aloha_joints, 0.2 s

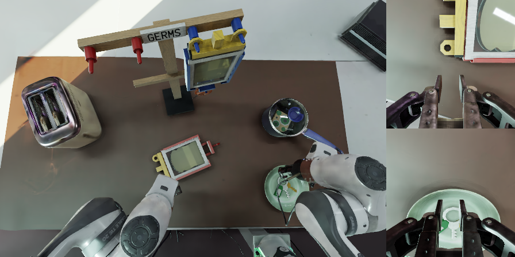R joints 11 -16 -10 -148 -5 129 -11, 405 -390 81, -7 -2 -100, 31 -95 0, 24. L joints -51 -13 3 -143 1 131 -69, 319 96 92, 0 0 -100, 39 -92 0, 30. Camera 470 4 763, 15 -2 -99, 0 -100 2
[-0.897, -0.230, 0.055, -2.502, 0.024, 2.293, -1.199, 0.34, 0.198, -0.281, -0.172, -2.580, -0.090, 2.243, -0.194, 0.27]

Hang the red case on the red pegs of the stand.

[-0.897, -0.230, 0.055, -2.502, 0.024, 2.293, -1.199, 0.34, 0.120, -0.483, -0.185, -2.783, -0.110, 2.273, -0.256, 0.27]
